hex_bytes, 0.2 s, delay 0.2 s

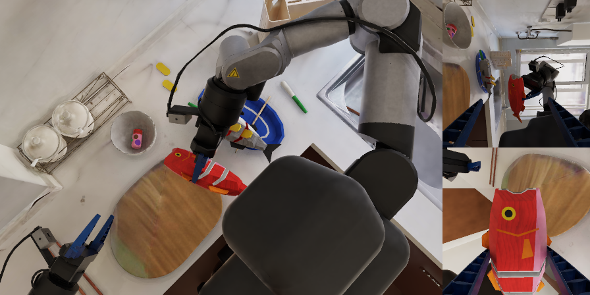R -47 833 123, -30 70 -64, 29 71 64, 77. L -272 836 4, 51 0 86, 0 -100 0, 96. Camera 1240, 0 98 21, 100 0 0

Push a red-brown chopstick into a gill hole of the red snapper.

808801803800800800A2F8008008008008008000A2
